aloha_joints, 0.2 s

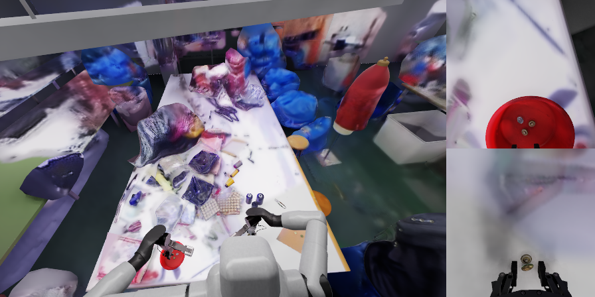R joints 72 35 -110 -97 5 40 52, 334 -119 12, 0 -1 -100, 90 43 0, 29. L joints -92 90 121 -119 9 12 -64, 255 370 99, -1 0 -100, -95 33 1, 25. Camera -42 59 1247, 70 -4 -72, -8 -100 -3
[-1.608, 1.566, 2.112, -2.075, 0.162, 0.206, -1.122, 0.35, 1.251, 0.603, -1.926, -1.699, 0.090, 0.690, 0.914, 0.41]

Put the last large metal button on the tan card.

[-1.608, 1.566, 2.112, -2.075, 0.162, 0.206, -1.122, 0.35, 1.246, 0.598, -1.926, -1.694, 0.090, 0.691, 0.910, 0.00]
